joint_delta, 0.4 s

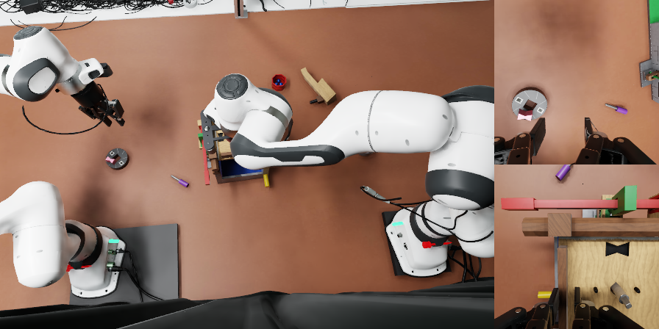R joints 88 18 -23 -108 7 124 -34, 250 39 206, 0 0 -100, 100 9 0, 22. L joints -80 -43 72 -145 26 115 -18, 372 433 201, -22 -25 -94, -19 -94 29, 48. Camera -165 28 1171, 35 -1 -94, -6 -100 -1

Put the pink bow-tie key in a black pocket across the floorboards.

R502416488459490481540499 L528545505446592515541499
